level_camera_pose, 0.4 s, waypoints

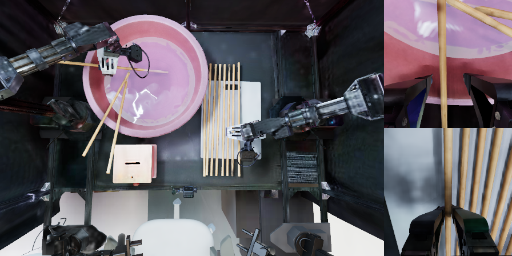R 222 831 56, -1 100 0, -100 -1 3, 7. L -323 714 312, -40 92 -3, 7 -1 -100, 37. Camera 862, 2 100 9, 100 -2 0
R556708264499600500400499503007 L419679328460592497507499400037

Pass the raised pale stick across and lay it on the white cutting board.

R555709264499600500400499503000 L419684328459591496508499400038
